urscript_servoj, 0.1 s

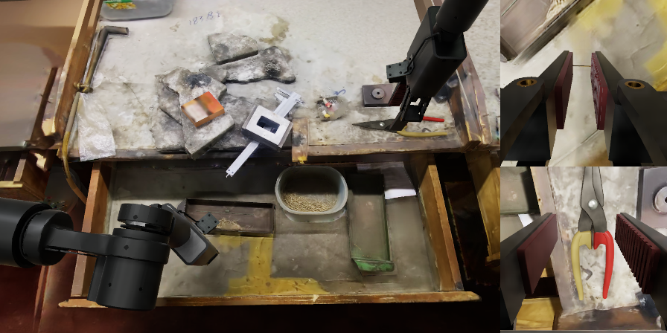R joints -25 66 87 -49 31 108 -72, 656 -269 63, 6 0 -100, 100 -4 6, 47. L joints 20 77 -21 -91 -59 90 -54, 407 103 -70, 16 -1 -99, -65 -75 -10, 15. Camera 232 -34 656, 45 7 -89, 6 -100 -4
servoj([-0.4304, 1.1588, 1.5101, -0.8504, 0.5373, 1.8842, -1.2559]) # right
rq_move(114) # right
servoj([0.3504, 1.3455, -0.3716, -1.5917, -1.0358, 1.5679, -0.9377]) # left
rq_move(211) # left

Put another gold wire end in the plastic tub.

rq_move(111) # right
servoj([0.3039, 1.5396, -0.4544, -1.3944, -0.9741, 1.6197, -0.9218]) # left
rq_move(232) # left
